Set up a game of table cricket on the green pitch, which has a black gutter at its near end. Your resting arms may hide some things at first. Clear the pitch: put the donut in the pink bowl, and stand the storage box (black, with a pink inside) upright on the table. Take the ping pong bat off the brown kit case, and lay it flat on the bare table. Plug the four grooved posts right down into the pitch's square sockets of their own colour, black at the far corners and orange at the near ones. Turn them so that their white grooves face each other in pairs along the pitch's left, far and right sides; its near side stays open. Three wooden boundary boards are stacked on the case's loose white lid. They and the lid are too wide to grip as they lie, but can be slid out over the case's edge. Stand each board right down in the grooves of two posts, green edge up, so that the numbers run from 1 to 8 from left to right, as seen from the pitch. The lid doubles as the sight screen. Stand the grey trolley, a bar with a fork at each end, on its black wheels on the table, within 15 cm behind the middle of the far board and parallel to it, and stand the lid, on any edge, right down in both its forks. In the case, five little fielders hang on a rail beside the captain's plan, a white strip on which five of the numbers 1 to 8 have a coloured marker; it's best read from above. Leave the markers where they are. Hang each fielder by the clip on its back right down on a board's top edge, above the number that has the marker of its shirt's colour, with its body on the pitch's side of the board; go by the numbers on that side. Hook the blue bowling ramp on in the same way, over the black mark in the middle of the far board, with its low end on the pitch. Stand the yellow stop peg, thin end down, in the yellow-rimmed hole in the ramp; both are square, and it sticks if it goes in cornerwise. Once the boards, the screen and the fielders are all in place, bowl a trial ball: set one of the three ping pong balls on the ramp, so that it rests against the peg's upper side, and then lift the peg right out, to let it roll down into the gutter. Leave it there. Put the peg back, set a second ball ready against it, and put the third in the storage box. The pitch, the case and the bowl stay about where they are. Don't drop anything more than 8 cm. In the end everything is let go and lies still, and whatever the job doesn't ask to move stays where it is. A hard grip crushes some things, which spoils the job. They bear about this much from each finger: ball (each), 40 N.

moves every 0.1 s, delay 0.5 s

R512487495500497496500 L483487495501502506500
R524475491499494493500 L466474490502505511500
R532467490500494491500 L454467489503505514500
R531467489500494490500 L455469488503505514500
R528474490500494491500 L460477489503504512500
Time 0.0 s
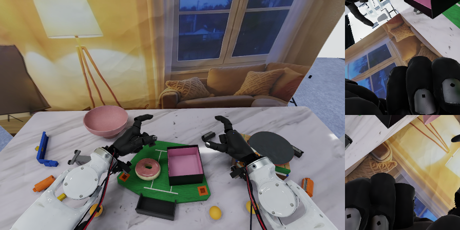C544 R535611333413533536461498408094e583591206 L482606333599502517483519597095e411590217

R526480491501495492500 L464484490502504511500
R524484491500495493500 L468488490501504511500
R525488491500495492500 L466491491502504511500
R527490491500495491500 L465494490502504511500
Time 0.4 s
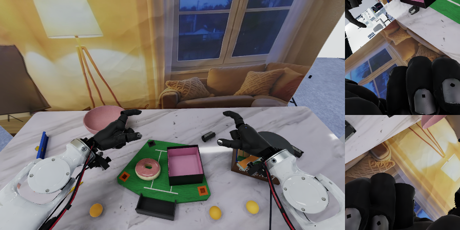C544 R545600328414543527470500405094e593586204 L467594328598519509488514598095e399583215

R527492490499494492500 L464497490502504512500
R528493490499494492500 L465497490502504512500
R530495491499495491500 L464498490502504511500
R529496491500495491500 L464498490501504511500
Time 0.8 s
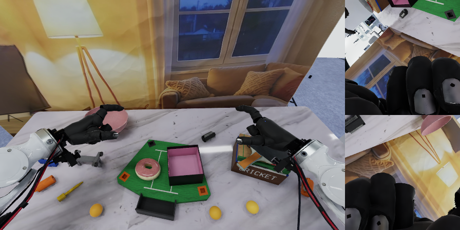C544 R555593325417552521478503403094e602578202 L454589324594533504492509599095e388573212

R528496490500495492500 L464499490501503511500
R529496490499495492500 L464498490502504511500
R529496491499495492500 L464499490501504512500
R529495491499495491500 L463499490501504512500
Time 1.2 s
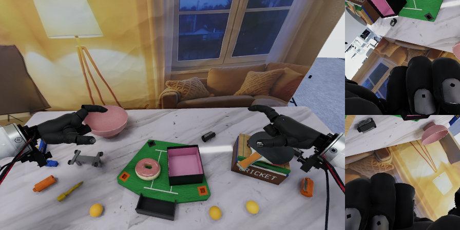C544 R565590320422562513487504401094e609570201 L440587320588548500498505600095e381564209

R529496490499494491500 L464498490502504511500
R528495491499494492500 L464499490501503511500
R529496491499495492500 L464499490501503511500
R528495491500495492500 L464498490502504511500
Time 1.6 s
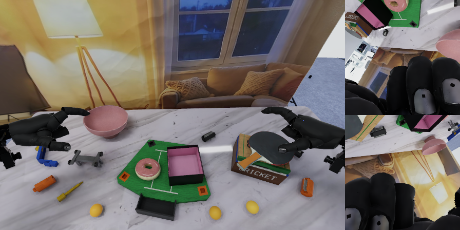C544 R576588316429570506496505400094e615562201 L425586316579562496503503600095e376555207

R526495491499496492500 L467498491502504510500
R517497495499497495500 L479498495501502507500
R514497496500497496500 L483498496500501505500
R514498495500497496500 L483499495501502505500
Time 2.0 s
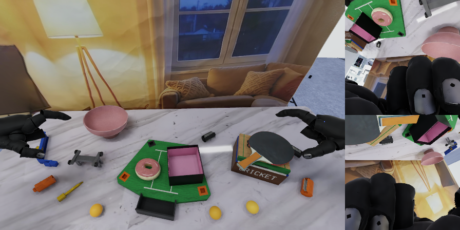C544 R586586311437578499506503400094e618555201 L411585312567574493509501600095e374549204

R514497496500498496500 L483499496501502505500
R511498497499499497500 L487499496500501504500
R509499497499499498500 L489500496500501504500
R508499498500499498500 L491500497501501503500
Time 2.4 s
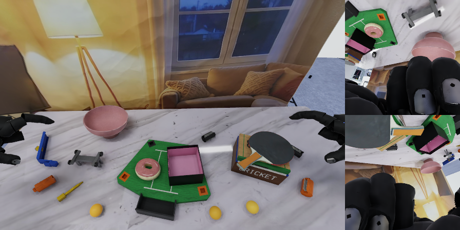C544 R594585308444583495512502401094e620550202 L401584309559581492514500599095e373547203

R507499498500499498500 L492500498
R506499498500499498500 L492500498500500502500
R506499498500499498500 L492500497500501503500
R506499498500499498500 L493500497
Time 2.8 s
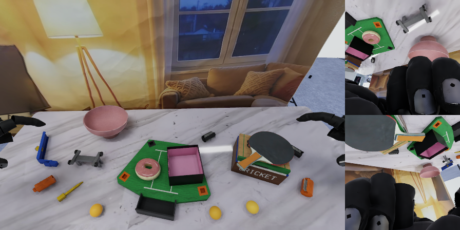C544 R598584307447585493515501401094e621548202 L396584308553584491516500599095e373547203

R504499499 L496500499
R502499500
hold
hold
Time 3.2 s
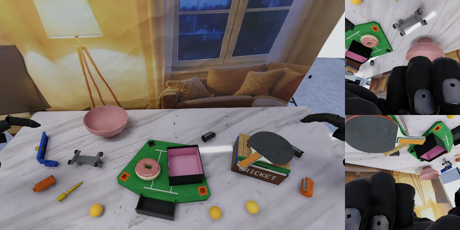C544 R600584306450586492516501401094e621547202 L393583307550586491517500598095e373547202

L512508503501501506500
L525515506502501512500
L532514506503502511500
L533514506504502510500
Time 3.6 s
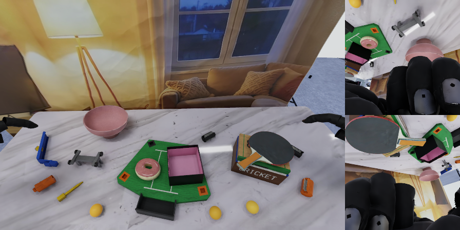C544 R601584306450586492517500401094e621546202 L392583307550586491517500598095e373547202

L533516507503502512500
L533515505502502511500
L532514506503502511500
L533515506503502512500
L532514505503503511500
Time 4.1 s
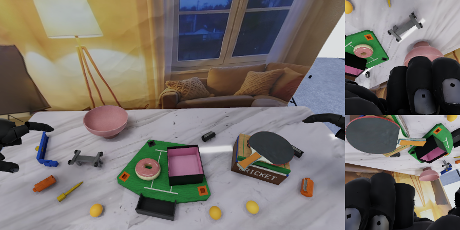C544 R601584306451587492517500401094e622546202 L401590309533594495518499598095e374549202

L532514506503503512500e501501520
L533515507503502513500e508518523
L533513507503503511500
L536513508503502509500
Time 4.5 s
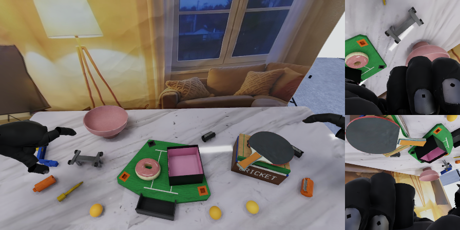C544 R601584306451587492517500401094e622546202 L413597312515599498519499598095e374550206

L536514509503501511500
L537513507503502510500
L537513507503503510500
L536516507503502511500
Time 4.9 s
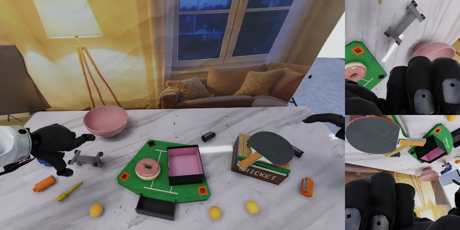C544 R601584306451587492517500401094e622546202 L424604314496600502522499598095e377554213

L535515507502502509500
L535516506502502510500
L534516508503502512500
L535517506502502510500
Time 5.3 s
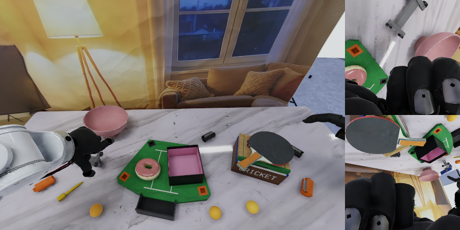C544 R601584306451587492517500401094e622546202 L435610318478597507523498597095e385567222

L533516506502502511500
L532516506502502512500
L531515505502502510500
L521509504501501506500
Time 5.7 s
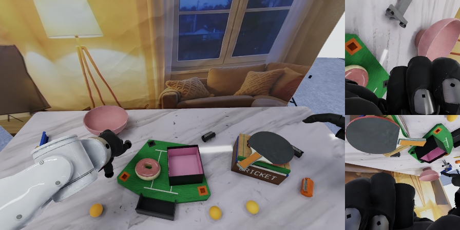C544 R601584306451587492517500401094e622546202 L448616321461591511525498597095e397576231

L514510503500500504500
L511511503501500504500
L512512502501501503500
L510509502501501503500
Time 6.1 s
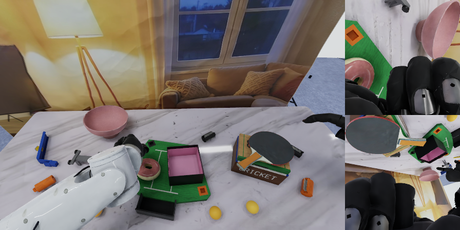C544 R601584306451587492517500401094e622546202 L459623323447583516527499596095e409582237

L508507502
L507506501500500502500
L506505501
L507505502501501502500
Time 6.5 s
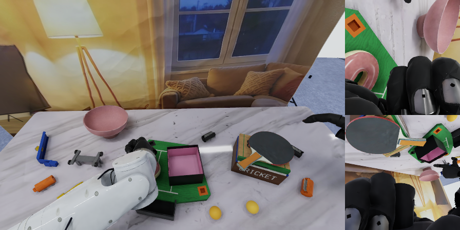C544 R601584306451587492517500401094e622546202 L464627324442580516527500596095e415584240

L506505502
L506504501
L504501501
L503499501
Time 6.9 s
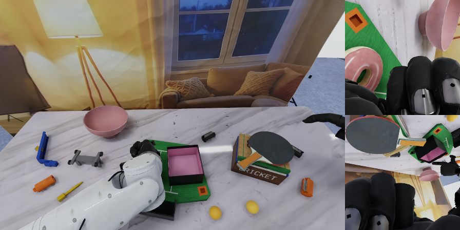C544 R601584306451587492517500401094e622546202 L466630324440578516527501596095e419585241

L502499501
L502499501
hold
hold
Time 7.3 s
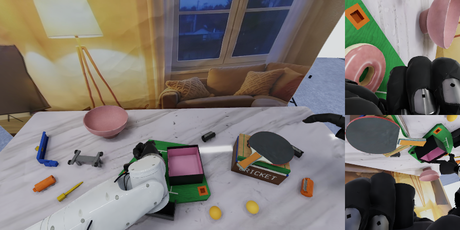C544 R601584306451587492517500401094e622546202 L467632325438577517528501596095e420585241

hold
hold
L501507499
L502513499500501501500
L501515498
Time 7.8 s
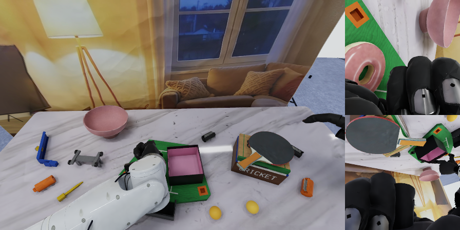C544 R601584306451587492517500401094e622546202 L468632325439577518528500596095e421585242

L500510498
L500508498
L501508498500501500500
L501509497
L500509497
L500510498
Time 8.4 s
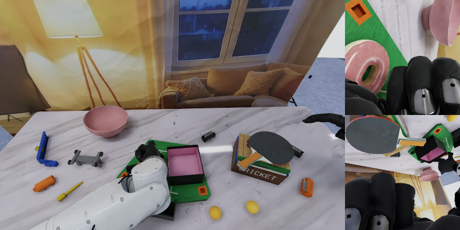C544 R601584306451587492517500401094e622546202 L468636325438576519529500596095e421585241

L501509498500501500500
L500506498
L499503498
L498502498
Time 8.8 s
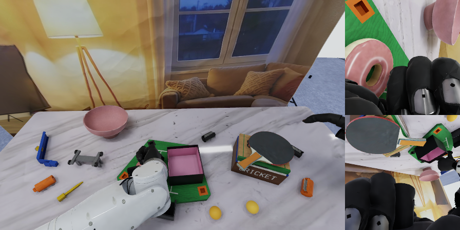C544 R601584306451587492517500401094e622546202 L468638325438576520530499596095e422586241

L498502498
L498502498
hold
hold
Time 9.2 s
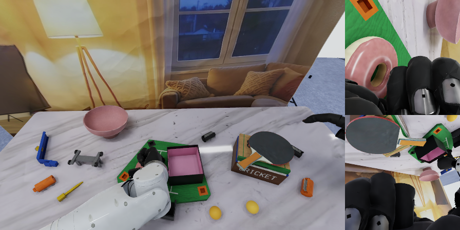C544 R601584306451587492517500401094e622546202 L469640325439576520531499595095e422586241

hold
L500500500500500500460
L500500500500500500460
L500500500500500500460
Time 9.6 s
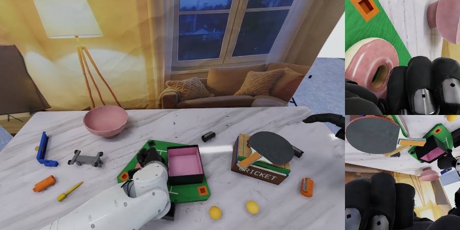C544 R601584306451587492517500401094e622546202 L469640325439576520530499595095e422586240

L500500500500500500460
L500500500500500500460
L500500500500500500460
hold
hold
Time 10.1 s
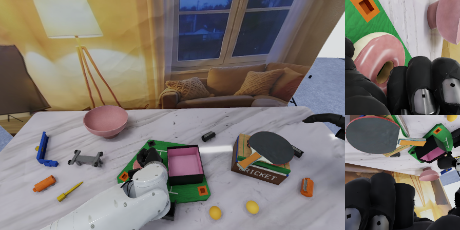C544 R601584306451587492517500401094e622546202 L469640324439576520530499595070e422586240

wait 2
L497478504
L493457507
L485447521501502500490
L478452529501503500490
L471455534502503500490
L471457535502503499490
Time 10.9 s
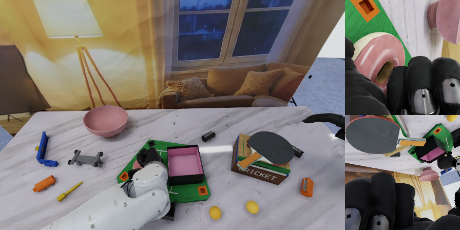C544 R601584306451587492517500401094e622546202 L468639324438576519531501595070e420585241

L468460536502502500490
L467463537502503500490
L469472534
L471479530501501500490
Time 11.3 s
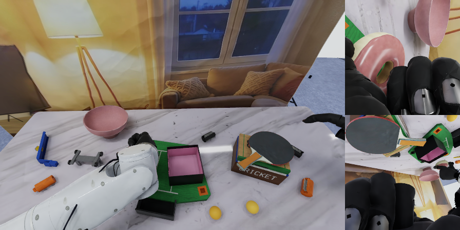C544 R601584306451587492517500401094e622546202 L461620333439576522535501594070e414580245

L475484527500502500490
L483489517
L483492518501501500490
L480495524500503500490
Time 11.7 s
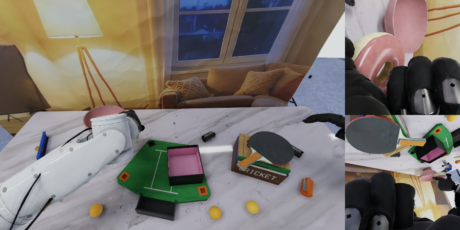C544 R601584306451587492517500401094e622546202 L449607347441576525539500592070e408573249

L471494528500502501490
L482495518
L483500517501501500490
L481505523
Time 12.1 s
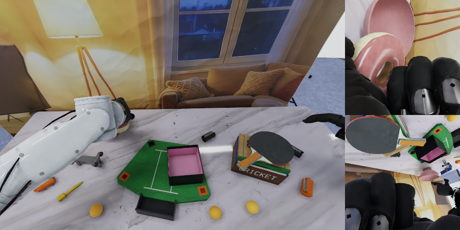C544 R601584306451587492517500401094e622546202 L442604355442577527542500591070e405568251

L473506526500502501490
L484503517
L486507516
L484512521500502500490
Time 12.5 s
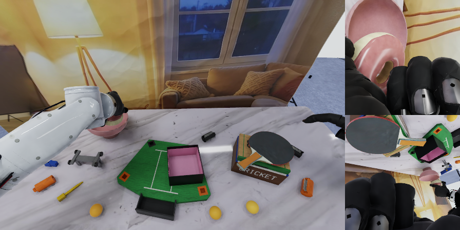C544 R601584306451587492517500401094e622546202 L434603363443577530545499589070e404564254

L478514524500502500490
L486508515
L492515510
L495526511500502499490
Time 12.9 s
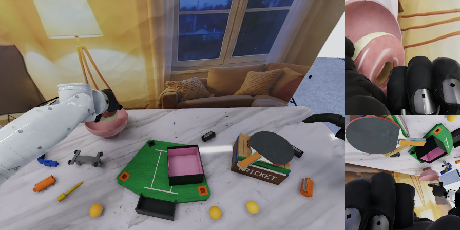C544 R601584306451587492517500401094e622546202 L426607372443576531547500588070e405562256

L493530509
L494517506
L499514503
L502515502
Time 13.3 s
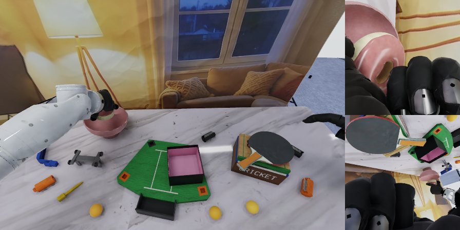C544 R601584306451587492517500401094e622546202 L419612379444576532549499587070e408560260

L502517500
L502515500
L502512500
L503509500
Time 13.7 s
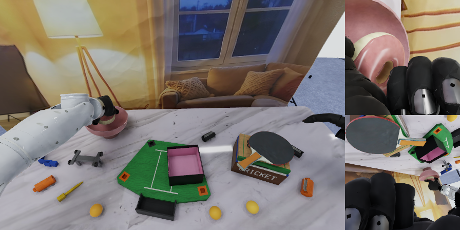C544 R601584306451587492517500401094e622546202 L417622381444576533550499587070e413561262

L502508500
L502508500
L502508500
L503508500
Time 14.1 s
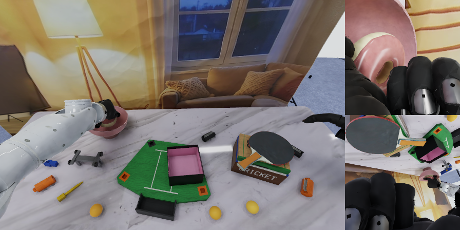C544 R601584306451587492517500401094e622546202 L417627381444576532550500587070e417561263

L503505500
L502501500
L502500501
hold
